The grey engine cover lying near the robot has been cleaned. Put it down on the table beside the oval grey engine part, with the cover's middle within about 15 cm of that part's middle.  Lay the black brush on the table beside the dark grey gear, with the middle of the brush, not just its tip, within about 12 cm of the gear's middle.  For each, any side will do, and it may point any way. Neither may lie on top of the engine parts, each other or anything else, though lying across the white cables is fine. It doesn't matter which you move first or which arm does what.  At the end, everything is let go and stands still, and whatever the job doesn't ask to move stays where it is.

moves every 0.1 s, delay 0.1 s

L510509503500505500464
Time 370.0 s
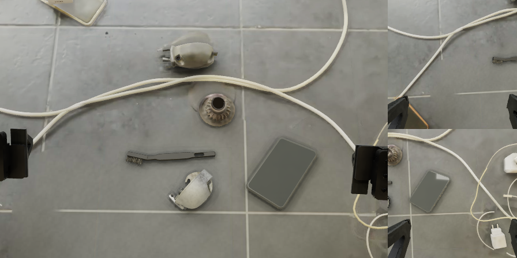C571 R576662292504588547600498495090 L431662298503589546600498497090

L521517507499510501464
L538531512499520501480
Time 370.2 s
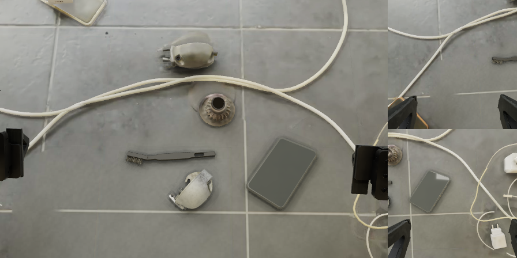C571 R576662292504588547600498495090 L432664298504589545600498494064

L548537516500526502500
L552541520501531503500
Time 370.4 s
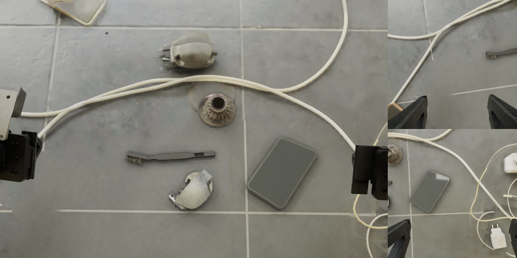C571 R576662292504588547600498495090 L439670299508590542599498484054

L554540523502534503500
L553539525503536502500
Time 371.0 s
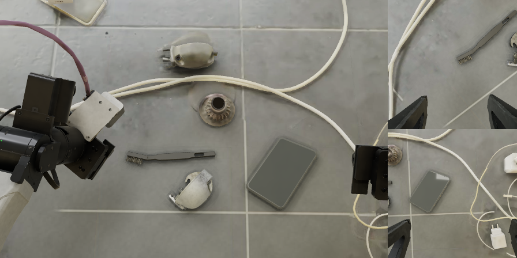C571 R576662292504588547600498495090 L463691306523593530576502435054

L555540520503539501500
L555544518503540500500
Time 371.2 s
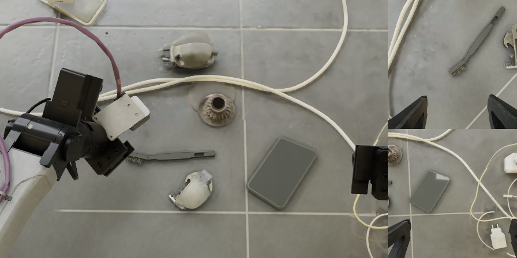C571 R576662292504588547600498495090 L471698309527593525562503422054

L555545517504540500500
L551544517505537499500
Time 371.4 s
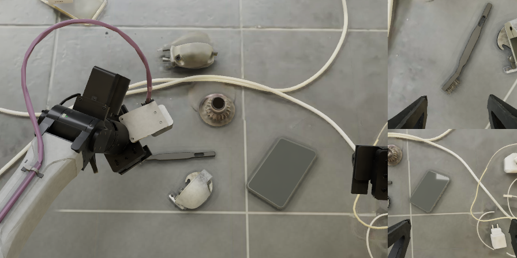C571 R576662292504588547600498495090 L479708310529594518546502411054

L547542516507535497500
L534536511506528497500
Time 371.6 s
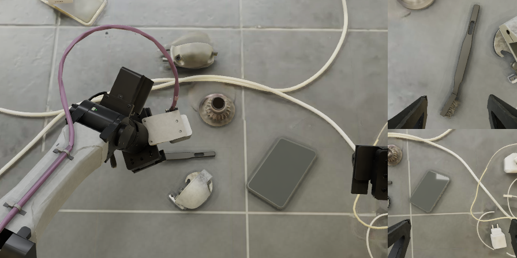C571 R576662292504588547600498495090 L486716312530595512529503404054

L522531506505523496500
L513520502504515496500
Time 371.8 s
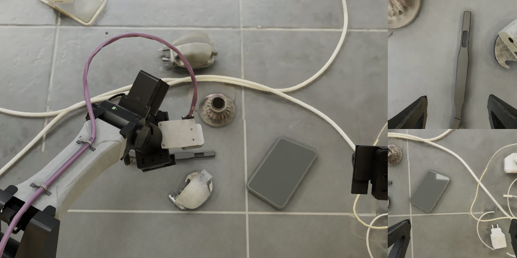C571 R576662292504588547600498495090 L491723313532594510515505401054

L507515499502509496500
L504511495500505497500
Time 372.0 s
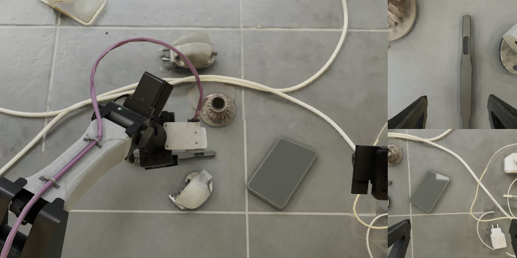C571 R576662292504588547600498495090 L493726314534594511509508401054

L503508495498504498500
L503506495497503498500
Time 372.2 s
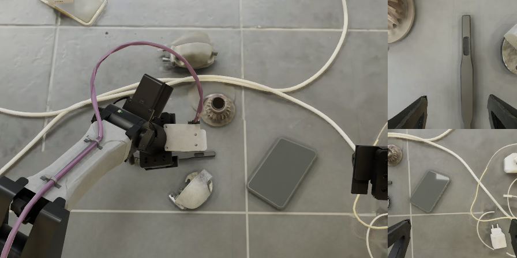C571 R576662292504588547600498495090 L493727314534593511507510401054

L503506494497502498500
L503505494497502498500
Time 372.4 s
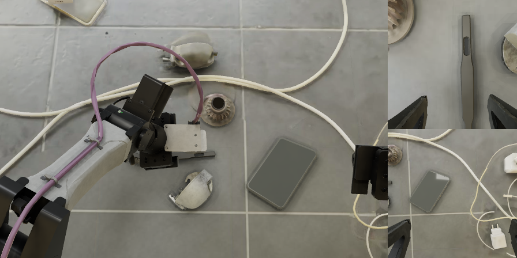C571 R576662292504588547600498495090 L493727314534593512507510401054

L503505494497502498500
L502505494497502499500
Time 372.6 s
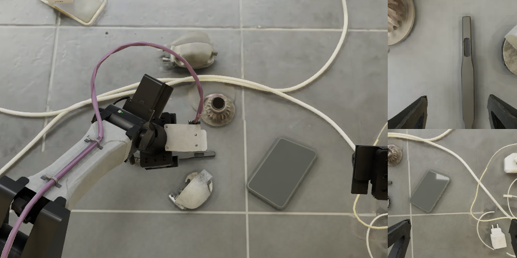C571 R576662292504588547600498495090 L493727314535593511506510401054

L501505494497501499500
L500503496
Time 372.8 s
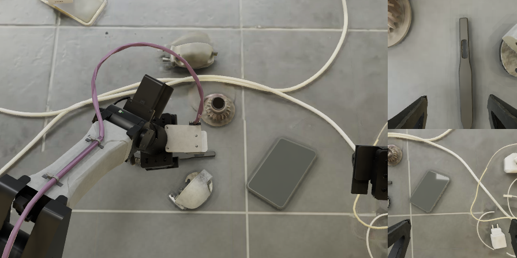C571 R576662292504588547600498495090 L494728314536593510505509401054

L499501497
hold
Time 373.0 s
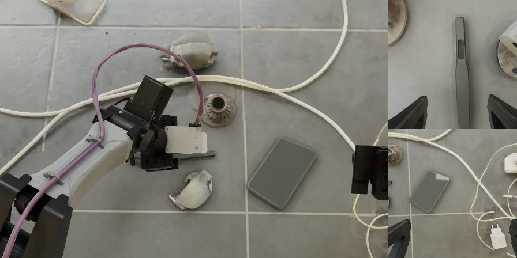C571 R576662292504588547600498495090 L494728313536593509505507400054

hold
hold
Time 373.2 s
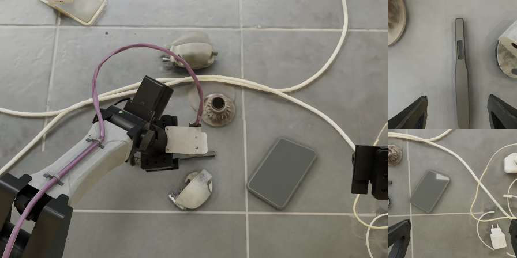C571 R576662292504588547600498495090 L494728313537593508505507400054

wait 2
L497503500499499501500
L496505501
L495508501498498502500
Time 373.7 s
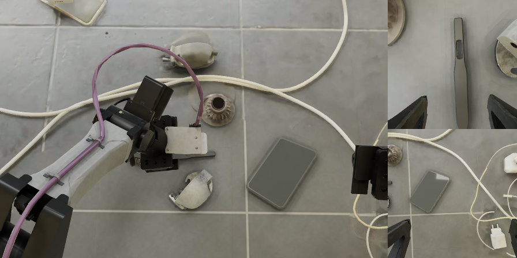C571 R576662292504588547600498495090 L494728313537593508505507400054

L495507502
L495507502498498501500
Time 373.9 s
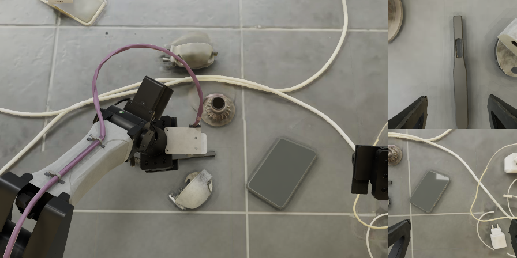C571 R576662292504588547600498495090 L494729312536593507505506400054

L494507503498498501500
L494507504498497501500
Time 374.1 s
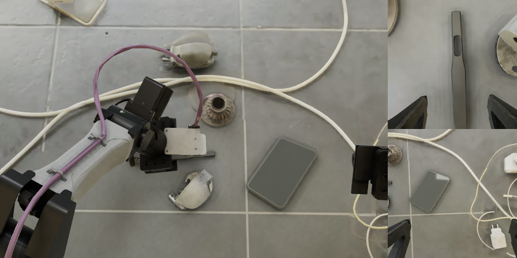C571 R576662292504588547600498495090 L493731312535593506505505400054

L495505504
L497505503
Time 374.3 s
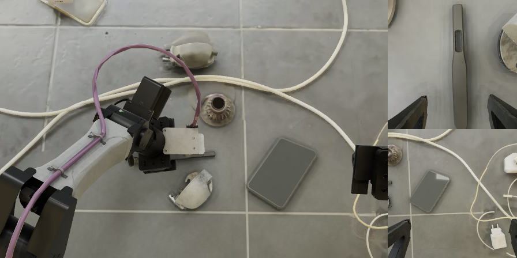C571 R576662292504588547600498495090 L492732312535594505506503400054

L498505502499499501500
L498506502
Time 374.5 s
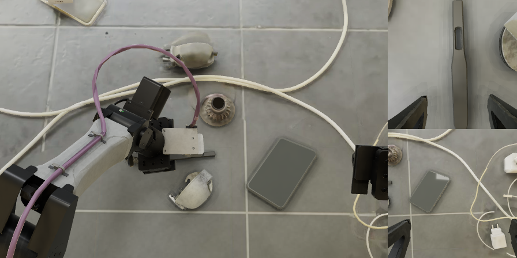C571 R576662292504588547600498495090 L492733312534594505507503400054

L498508501498499501500
L498508501498499501500
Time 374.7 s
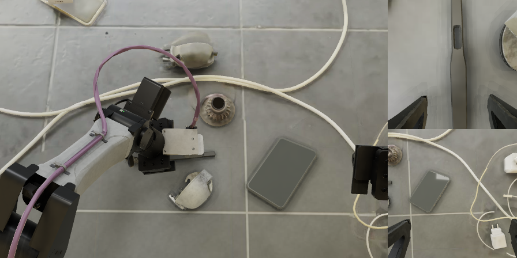C571 R576662292504588547600498495090 L492734312534594504507501400054

L498507501
L498506502499499501500
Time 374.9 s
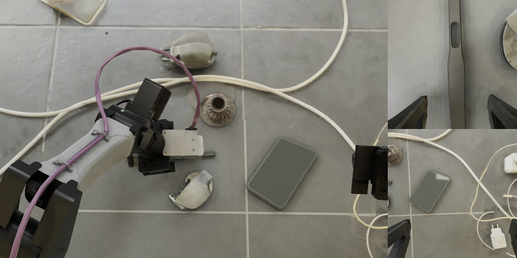C571 R576662292504588547600498495090 L491735311533594502507500400054

L498506502499499501500
L498506502
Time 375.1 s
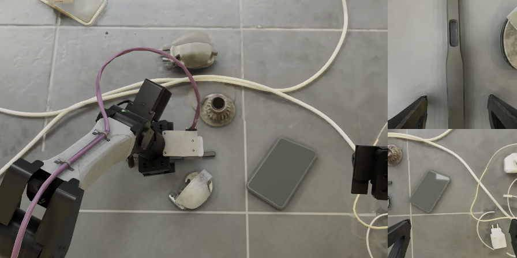C571 R576662292504588547600498495090 L491736311533594502507499400054

L498507501499499501500
L500500500500500500500
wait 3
L500500501500500500460
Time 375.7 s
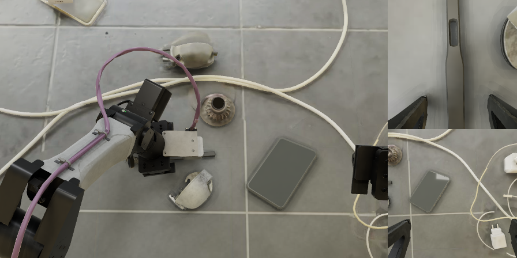C571 R576662292504588547600498495090 L491736311533594502507499400054

L500500501500500500460
L500500501500500500464
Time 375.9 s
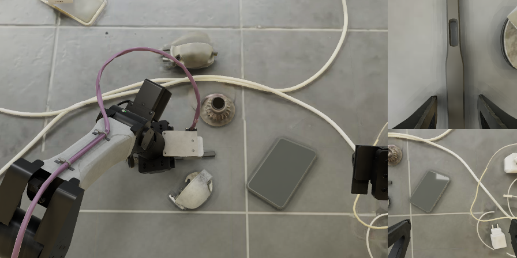C571 R576662292504588547600498495090 L491736311533594502507499400026

L500500501500500500484
L500500501500500500488
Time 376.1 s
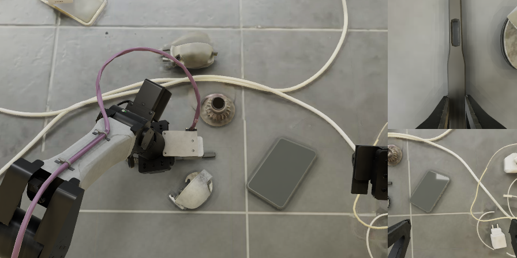C571 R576662292504588547600498495090 L491736311533594502507499400013

L500500501500500500488
L500500501500500500488
L499494501
L498487500
L496473500
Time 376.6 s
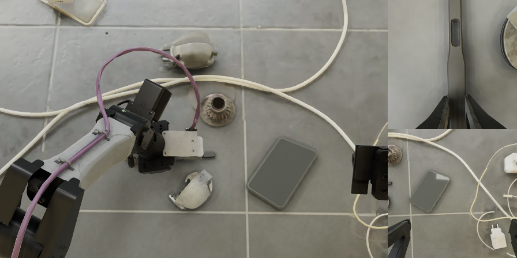C571 R576662292504588547600498495090 L491736311533594501506499400013

L494458501
L493449503
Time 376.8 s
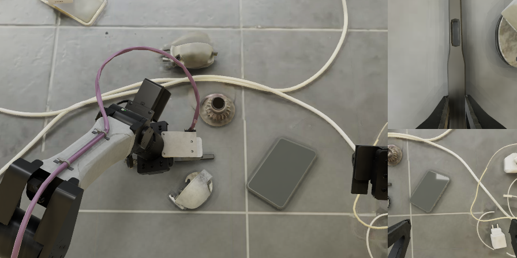C571 R576662292504588547600498495090 L490735310532595499506496400013

L494442505504500498490
L496454503504500498490
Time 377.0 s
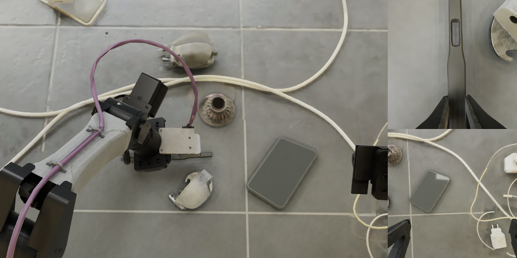C571 R576662292504588547600498495090 L489730311532595499507496400013

L498470500503500499490
L499483498
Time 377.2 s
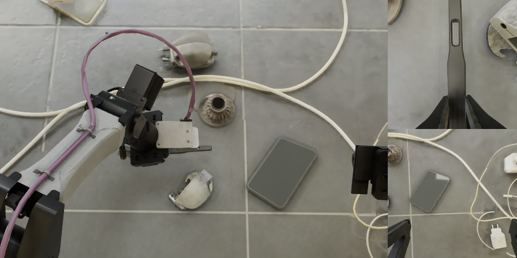C571 R576662292504588547600498495090 L489724311532595500507498400013

L500486499
L501486501503500499490
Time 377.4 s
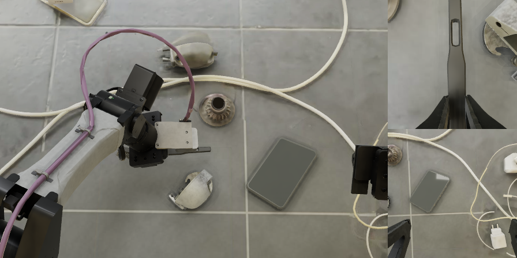C571 R576662292504588547600498495090 L488724311532595499507497400013

L501486502503500499490
L502486503504500499490
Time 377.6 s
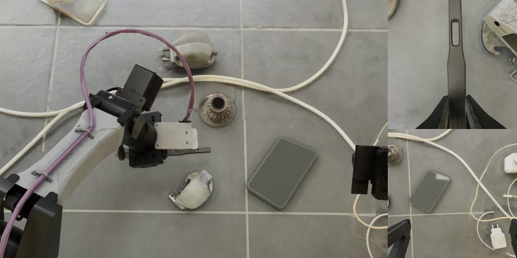C571 R576662292504588547600498495090 L488723310532595499507496400013

L502488503503500499490
L502492503
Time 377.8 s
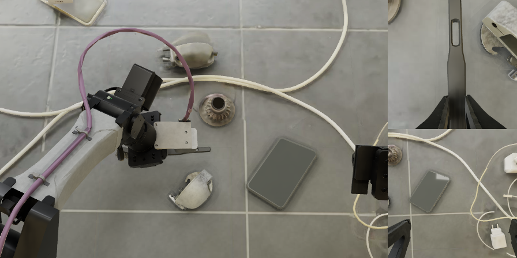C571 R576662292504588547600498495090 L488721310532595500507498400013

L501497503
L501501501
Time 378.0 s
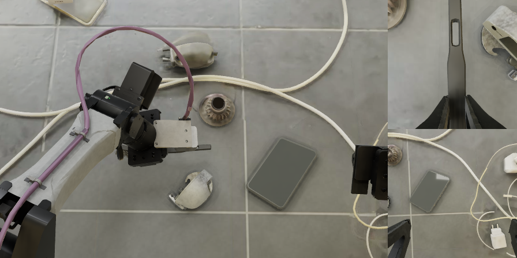C571 R576662292504588547600498495090 L488720311533594501507499400013

hold
hold
